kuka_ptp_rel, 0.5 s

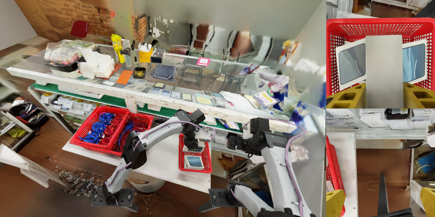R joints -13 57 60 -73 0 0, 197 -355 205, 34 -7 -94, -23 -97 -1, 85. L joints -56 128 125 -70 16 35, 234 -129 165, -8 -38 -92, -100 7 6, 35. Camera -111 41 858, 66 1 -75, 0 -100 0

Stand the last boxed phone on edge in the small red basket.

R: PTP_REL {A1 -0.22, A2 0.09, A3 0.16, A4 -0.35, A5 -0.08, A6 0.35}
R: GRIP(84.7)
L: PTP_REL {A1 -0.28, A2 0.35, A3 0.38, A4 0.53, A5 -0.76, A6 -0.47}
L: GRIP(18.3)
